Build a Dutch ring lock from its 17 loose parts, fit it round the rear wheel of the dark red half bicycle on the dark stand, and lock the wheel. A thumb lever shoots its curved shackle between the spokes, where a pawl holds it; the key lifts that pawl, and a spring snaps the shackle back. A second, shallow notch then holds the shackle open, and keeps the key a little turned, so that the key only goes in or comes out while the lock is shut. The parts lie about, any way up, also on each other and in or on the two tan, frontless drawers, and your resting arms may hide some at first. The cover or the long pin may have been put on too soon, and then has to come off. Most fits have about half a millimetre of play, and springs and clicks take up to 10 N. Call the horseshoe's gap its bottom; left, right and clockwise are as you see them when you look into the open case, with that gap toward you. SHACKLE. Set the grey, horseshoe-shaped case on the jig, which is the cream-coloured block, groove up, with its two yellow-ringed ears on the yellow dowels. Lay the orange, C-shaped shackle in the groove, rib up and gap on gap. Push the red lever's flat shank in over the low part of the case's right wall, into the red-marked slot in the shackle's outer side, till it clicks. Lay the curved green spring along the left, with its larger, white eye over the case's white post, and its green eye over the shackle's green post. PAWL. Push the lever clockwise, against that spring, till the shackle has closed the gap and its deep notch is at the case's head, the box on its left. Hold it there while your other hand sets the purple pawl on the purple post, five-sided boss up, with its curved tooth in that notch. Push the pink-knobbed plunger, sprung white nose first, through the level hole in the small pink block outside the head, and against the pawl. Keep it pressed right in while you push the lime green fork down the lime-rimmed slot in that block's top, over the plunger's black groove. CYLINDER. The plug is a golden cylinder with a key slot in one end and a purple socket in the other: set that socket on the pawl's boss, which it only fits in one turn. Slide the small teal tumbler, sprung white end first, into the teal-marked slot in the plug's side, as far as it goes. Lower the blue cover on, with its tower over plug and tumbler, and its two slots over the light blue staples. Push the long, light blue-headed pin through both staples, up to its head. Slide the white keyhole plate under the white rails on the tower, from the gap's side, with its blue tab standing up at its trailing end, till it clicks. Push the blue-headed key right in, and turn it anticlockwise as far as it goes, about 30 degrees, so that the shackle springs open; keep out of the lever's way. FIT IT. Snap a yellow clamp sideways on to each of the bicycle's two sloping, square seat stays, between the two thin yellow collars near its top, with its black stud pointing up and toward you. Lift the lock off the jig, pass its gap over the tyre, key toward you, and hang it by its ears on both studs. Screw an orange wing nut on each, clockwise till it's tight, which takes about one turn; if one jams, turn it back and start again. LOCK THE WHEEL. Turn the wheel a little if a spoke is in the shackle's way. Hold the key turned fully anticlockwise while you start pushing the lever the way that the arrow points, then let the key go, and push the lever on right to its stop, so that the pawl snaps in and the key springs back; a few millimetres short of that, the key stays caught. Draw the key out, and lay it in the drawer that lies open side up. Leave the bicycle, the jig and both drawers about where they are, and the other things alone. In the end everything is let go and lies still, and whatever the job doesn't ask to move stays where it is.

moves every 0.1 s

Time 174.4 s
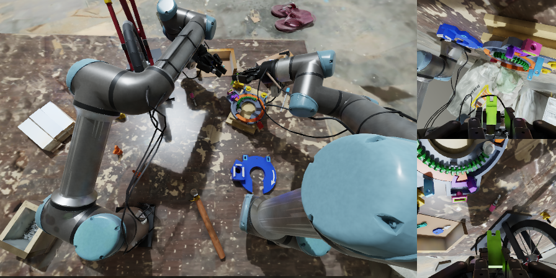C569 R527641366426558533441468426020 L517645373574512434559535573037

L488501502489502520509
L482500504485502530500
L477499505481502537500
L474499506480501544500
L472499507479499548500
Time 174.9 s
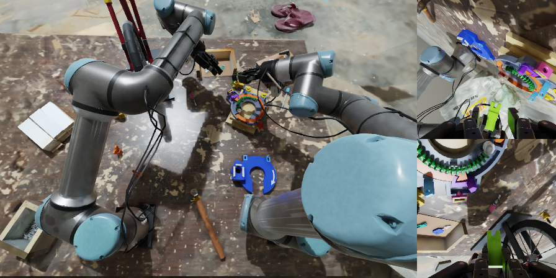C569 R527641366426558533441468426020 L512645374567522429545563563042

L471501507480497551500
L471503507481494552500
L471503507484491553500
L471503507485488553500
L471500508488485553500
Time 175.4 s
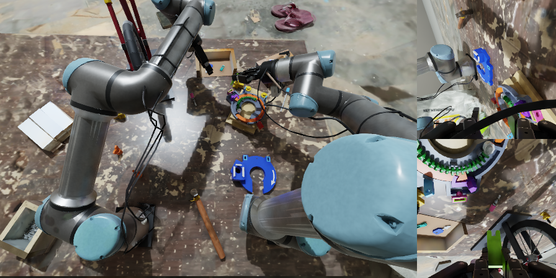C569 R527641366426558533441468426020 L503646375554541426500587549042

L471499508490483553500
L472500508492480552500
L472501507494477551500
L473501507496474550500
L474501507497472548500
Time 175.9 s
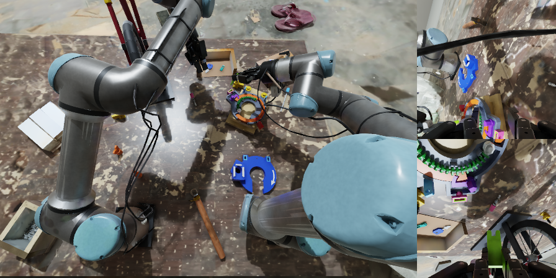C569 R527641366426558533441468426020 L495646377541560432446576534042

L475502507499471545500
L477504506500471542500
L478513506501469539500
L478521506502468537500
L478536506504466536500
